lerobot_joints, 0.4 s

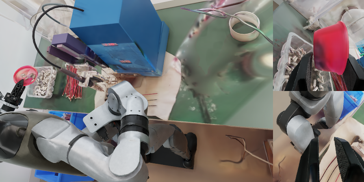R joints 37 -81 -17 -31 17 -38 71, 60 -148 127, -28 62 -73, 75 62 23, 19. L joints 18 38 42 18 -63 34 -59, 205 346 97, 95 -28 -12, -11 -68 73, 35. Camera -3 -550 722, 23 47 -85, 11 -88 -46
{"right_j1.pos": 37.2, "right_j2.pos": -81.1, "right_j3.pos": -17.1, "right_j4.pos": -31.5, "right_j5.pos": 16.8, "right_j6.pos": -38.3, "right_j7.pos": 71.4, "right_grip.pos": 23, "left_j1.pos": 18.2, "left_j2.pos": 38.2, "left_j3.pos": 41.9, "left_j4.pos": 17.7, "left_j5.pos": -63.4, "left_j6.pos": 33.7, "left_j7.pos": -59.2, "left_grip.pos": 42}

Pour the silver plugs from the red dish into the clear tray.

{"right_j1.pos": 37.2, "right_j2.pos": -81.1, "right_j3.pos": -17.1, "right_j4.pos": -31.5, "right_j5.pos": 16.8, "right_j6.pos": -38.3, "right_j7.pos": 71.4, "right_grip.pos": 24, "left_j1.pos": 20.1, "left_j2.pos": 33.8, "left_j3.pos": 41.4, "left_j4.pos": 11.0, "left_j5.pos": -52.2, "left_j6.pos": 16.9, "left_j7.pos": -56.7, "left_grip.pos": 34}
